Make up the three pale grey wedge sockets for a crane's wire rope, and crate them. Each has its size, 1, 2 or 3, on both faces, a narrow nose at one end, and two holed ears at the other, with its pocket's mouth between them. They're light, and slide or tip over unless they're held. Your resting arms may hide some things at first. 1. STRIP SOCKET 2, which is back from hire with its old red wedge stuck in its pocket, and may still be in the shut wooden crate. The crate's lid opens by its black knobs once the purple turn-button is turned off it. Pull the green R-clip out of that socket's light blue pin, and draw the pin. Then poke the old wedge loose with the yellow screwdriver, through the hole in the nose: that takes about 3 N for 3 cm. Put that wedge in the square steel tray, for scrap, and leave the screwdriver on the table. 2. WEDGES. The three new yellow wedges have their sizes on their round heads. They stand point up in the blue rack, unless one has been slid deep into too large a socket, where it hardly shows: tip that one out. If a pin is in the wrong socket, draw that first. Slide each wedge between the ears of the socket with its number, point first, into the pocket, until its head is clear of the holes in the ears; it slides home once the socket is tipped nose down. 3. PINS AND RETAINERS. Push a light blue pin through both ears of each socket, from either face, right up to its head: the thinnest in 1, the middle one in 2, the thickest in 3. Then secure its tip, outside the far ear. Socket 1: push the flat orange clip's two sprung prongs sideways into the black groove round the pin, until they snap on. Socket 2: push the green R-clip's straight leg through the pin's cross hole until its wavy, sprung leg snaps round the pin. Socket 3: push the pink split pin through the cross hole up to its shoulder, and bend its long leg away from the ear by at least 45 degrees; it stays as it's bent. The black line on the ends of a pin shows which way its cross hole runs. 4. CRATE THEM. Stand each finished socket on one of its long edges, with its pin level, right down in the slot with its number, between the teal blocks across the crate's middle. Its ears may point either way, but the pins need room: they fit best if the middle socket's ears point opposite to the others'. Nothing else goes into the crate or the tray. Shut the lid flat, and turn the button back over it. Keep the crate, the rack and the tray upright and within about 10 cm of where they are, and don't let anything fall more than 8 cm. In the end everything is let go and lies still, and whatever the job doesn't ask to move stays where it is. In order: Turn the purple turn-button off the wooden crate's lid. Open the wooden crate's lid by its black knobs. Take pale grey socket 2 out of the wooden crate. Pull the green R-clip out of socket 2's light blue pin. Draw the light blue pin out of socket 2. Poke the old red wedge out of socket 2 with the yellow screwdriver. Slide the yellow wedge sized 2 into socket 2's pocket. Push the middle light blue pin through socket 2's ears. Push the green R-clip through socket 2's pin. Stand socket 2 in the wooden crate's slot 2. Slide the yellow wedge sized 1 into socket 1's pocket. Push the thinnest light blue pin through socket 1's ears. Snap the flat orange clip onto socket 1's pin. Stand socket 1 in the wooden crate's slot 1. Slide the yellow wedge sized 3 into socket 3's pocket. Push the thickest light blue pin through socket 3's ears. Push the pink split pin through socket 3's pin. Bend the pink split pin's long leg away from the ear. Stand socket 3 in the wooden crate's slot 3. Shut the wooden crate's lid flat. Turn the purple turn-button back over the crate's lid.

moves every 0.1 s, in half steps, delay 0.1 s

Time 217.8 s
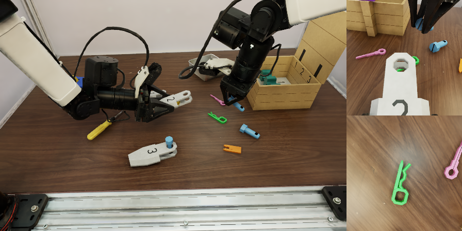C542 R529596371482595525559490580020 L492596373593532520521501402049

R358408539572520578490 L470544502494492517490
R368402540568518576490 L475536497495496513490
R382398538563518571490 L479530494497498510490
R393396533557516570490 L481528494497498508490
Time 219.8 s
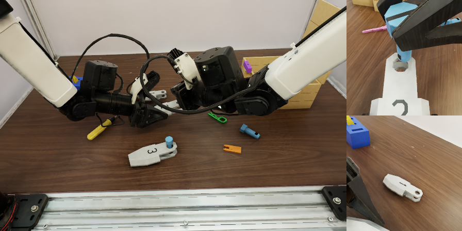C542 R494587376444536575575484564020 L487602373588542524526500403049

R490480499505500511490
R490482499505500509490
R492486499503500508490
R496492498
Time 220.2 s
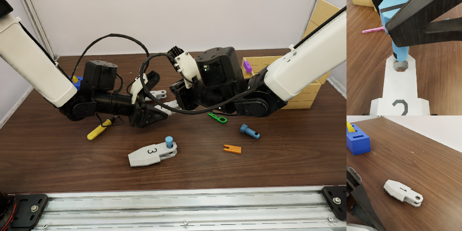C542 R493585376443532575576486564020 L487602373588542524526500403049

hold
hold
hold
hold
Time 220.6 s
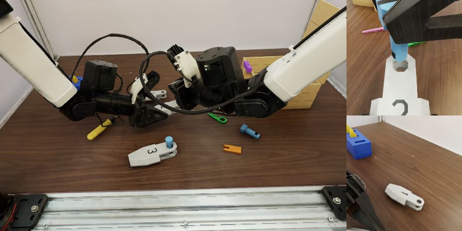C542 R492584376442530576576487564020 L487602374588541524526501403049

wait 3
R502508502500502498490
R502516504498502496490
R502514504
R502518502
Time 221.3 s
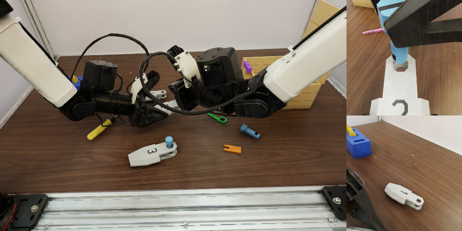C542 R493585376442531576576486563020 L487602374588541524526501403049

R502518504497502494490
R502520504
R502522504497502494490
R502522504497502494490
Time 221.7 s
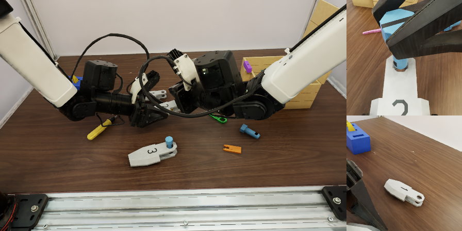C542 R493587376443533576576486563020 L487602374588541524526501403049

R502516504
R502510504
R502506504
R500504502
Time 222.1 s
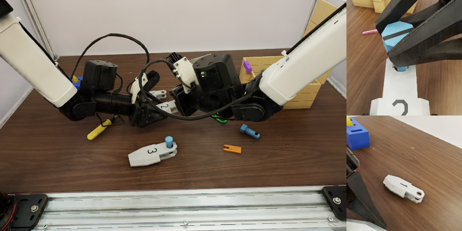C542 R493589376444534576576485563020 L487602374588541524526501403049

R500504502
R500504504
R500504502
R500504502
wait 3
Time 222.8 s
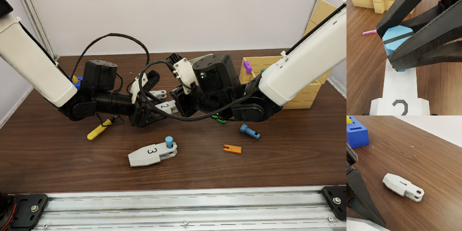C542 R493590376444535576576484563020 L487602374588541524526501403049

hold
R498496502
R498496502
R500502502
R502508502500500504490
R502514502501500506490
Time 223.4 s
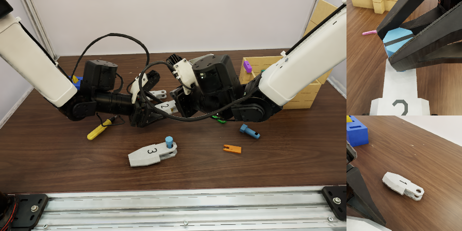C542 R493590376445535576576484563020 L487602374588541523525501403049

R502518500499500508490
R504518498499498510490
R503518496499498510490
R503516496499498510490
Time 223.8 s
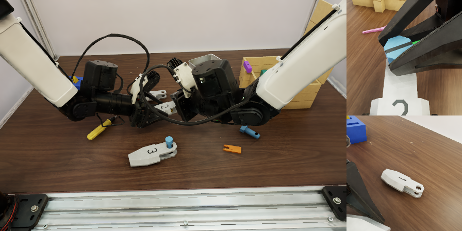C542 R494593377445535576577485562020 L487602374588541524526501403049

R502510496501498508490
R502504496501498508490
R499500494501496506490
R502498496501496506490
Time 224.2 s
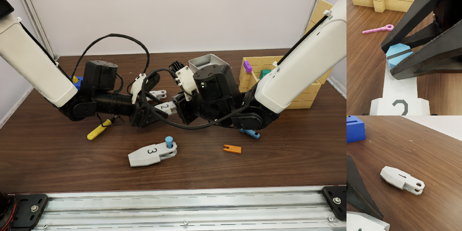C542 R494595377445534576577486562020 L487602374588541524526501403049

R500498496501496506490
R499498494501496506490
R500498496
hold
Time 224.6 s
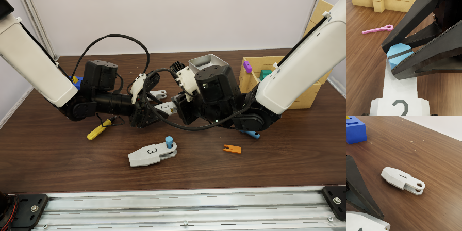C542 R494595376444533576577487562020 L487602373588541523525500403049

hold
hold
hold
hold
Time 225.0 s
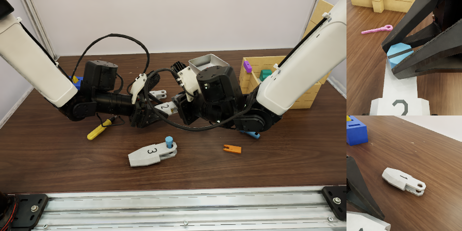C542 R494595376443532576577488563020 L487602373588541523525500403049

R500500500500500500516
R500500500500500500516
R500500500500500500515
hold
R502504500
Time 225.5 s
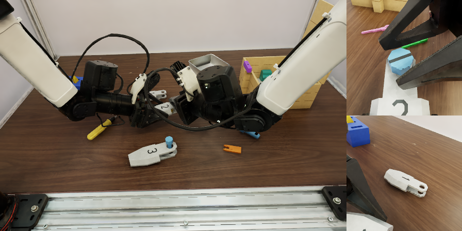C542 R494595376442532575576488564034 L487602373588541523525500403049

R502504500
R502504500
R506502499
R509500495
R520496479
R532488466498502496500
R559484455489502493506
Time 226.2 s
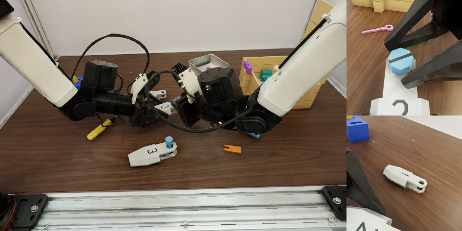C542 R495596375443533575576488564034 L487602374588541523525500403049

R580486446480502488506
R609496455468502484500
R629512464457502479500
R642530471449500474500
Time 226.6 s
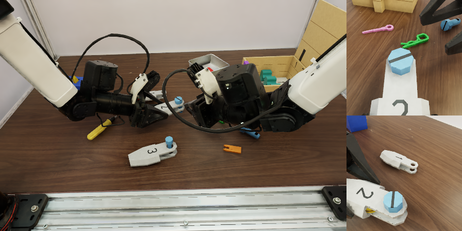C542 R507594368444541572576491564040 L487602374588541524526501403049

R650544476444502469500
R627548471448498470500
R607546465452496474500
R574544465463494478500
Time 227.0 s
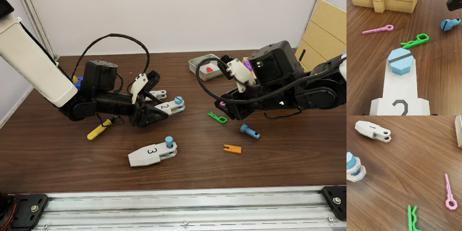C542 R527594369451559564579498562040 L487602374588541524526501403049

R552536467472494483500
R531526470480492488500
R517516476487492492500
R512508482493494495500
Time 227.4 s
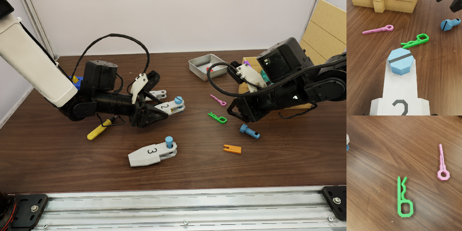C542 R534599366455570556578501562040 L487602374588541524526501403049

R508502487497496494500
R509500491
R507498491
R507498495
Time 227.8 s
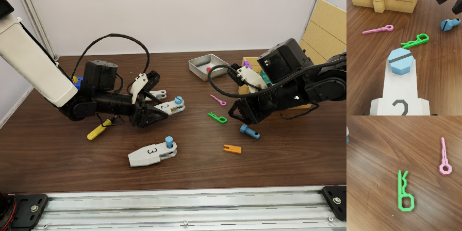C542 R535600365455572554578502563040 L487602374588541524526501403049

R503498496
R504502498
hold
hold
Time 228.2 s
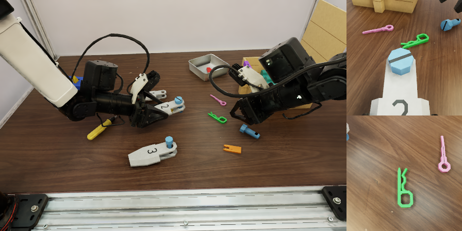C542 R535599364456572553577501563040 L487602374588541524526501403049

hold
hold
R491506507500500502500
R484512516502500504500
R472532532
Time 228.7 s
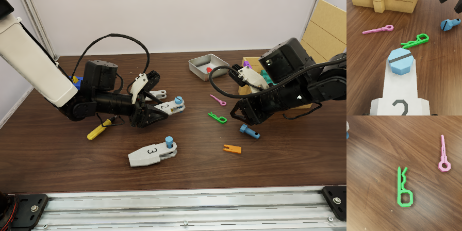C542 R535600364456572553577500564040 L487602374588541524526501403049

R459550545503498506500
R456562552
R452558554505500507500
R453532546507500511500
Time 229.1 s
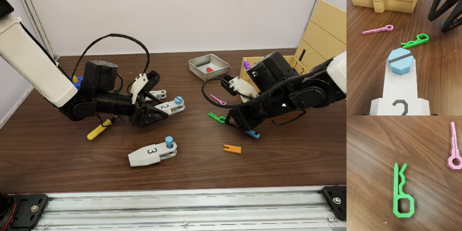C542 R533611368459576550577500564040 L487602374588541524526501403049

R457514541510500513500
R468502532509500511500
R479506523505500505500
R486508516
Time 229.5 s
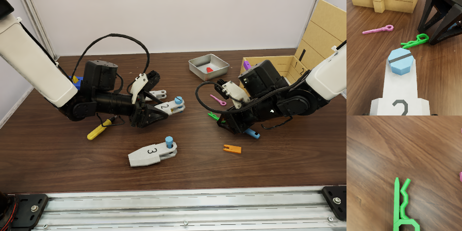C542 R529614372455572553577501564040 L487602374588541524526501403049

R490510513
R491510511
R493510509
R493510509
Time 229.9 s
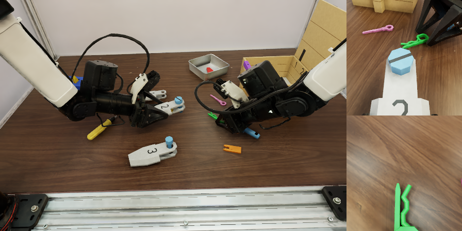C542 R528614372454571554577501564040 L487602374588541524526501403049

R495510509
R495510509
R497510506
R500510500
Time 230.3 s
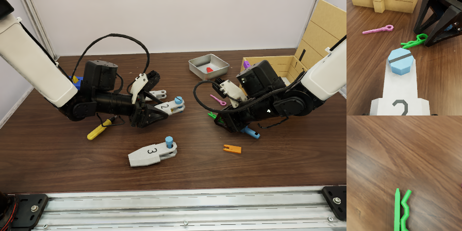C542 R527614374454570554577501564040 L487602374588541524526501403049

R504510498
R505510495
R505510495
R505508495
R505508495
R505508495
R505508495498500498460
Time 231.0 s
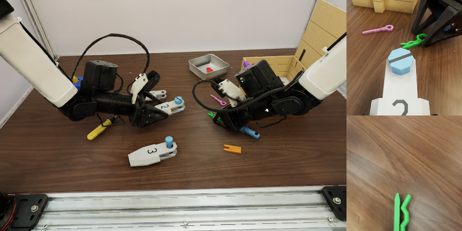C542 R527614374454570554577501564040 L487602374588541524526501403049

R505508495498500498460
R507510493498500496477
R507508495498500496479
R507508495498500496479
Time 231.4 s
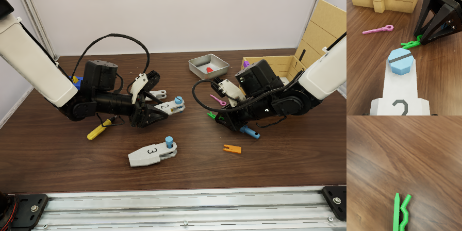C542 R526614374454570554577501564021 L487602374588541524526501403049

R507508495498500496479
R507508495
R507508495
R507508495
R507508495
R507508495
R507508495
R507508495
R507508495
R507508495
R507500495
R507492495
R509470491497502494490
R509448489495502495490
R495420476499502490490
R476398469503504490490
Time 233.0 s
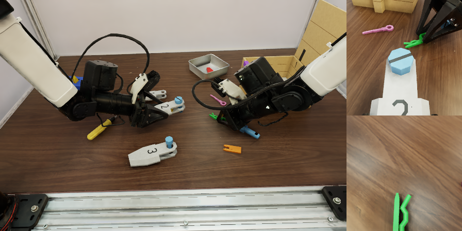C542 R529614372458575551577500564021 L487602374588541524526501403049

R434396456509504491490
R408406443513504490490
R413448448513506488490
R431482462510512487490
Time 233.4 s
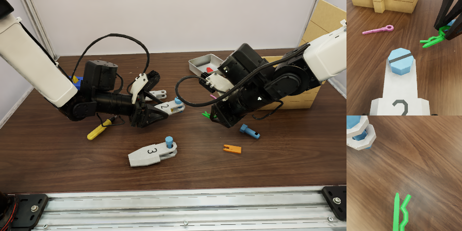C542 R519604363462579548573494568021 L487602374588541524526501403049

R454500500509516491490
R461492525510514499490
R459470541513512508490
R455456544514508516490
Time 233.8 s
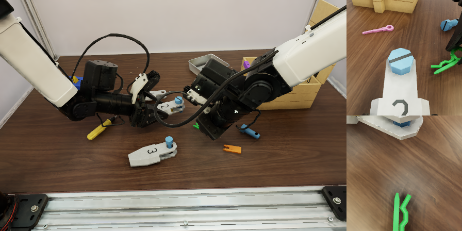C542 R513609359474584547573486566021 L487602374588541524526501403049

R460454537514506516490
R470456532514506516490
R473456525514506516490
R472456521514504516490
